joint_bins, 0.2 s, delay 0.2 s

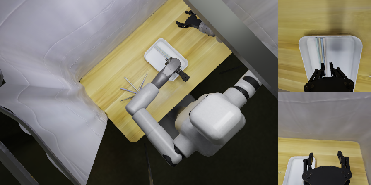R joints -9 65 14 -127 92 51 -35, 471 -325 332, 81 8 -58, 12 -99 2, 72. L joints -70 -2 101 -79 18 -1 -64, 315 -164 78, 0 -24 -97, -7 97 -24, 15. Camera 295 177 1457, 3 -3 -100, -68 -73 0

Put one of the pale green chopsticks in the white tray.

128 128 128 128 128 128 128 255 122 137 133 124 122 123 131 55
